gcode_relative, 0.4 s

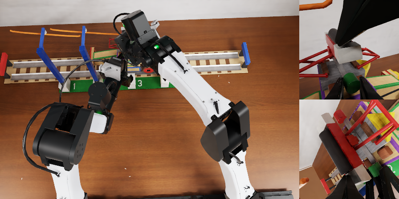R 499 90 213, 57 43 -70, -52 -47 -71, 0. L 487 93 161, 92 -38 7, -38 -93 -1, 19. Camera 29 22 899, 37 -1 -93, -4 -100 0

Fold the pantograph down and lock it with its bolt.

T1 G91 G1 X-0.2 Y-0.1 Z-3.6 A-0.4 B0.6 C0.0 S0.0
T2 G91 G1 X0.0 Y0.0 Z0.0 A0.0 B0.0 C0.0 S11.8
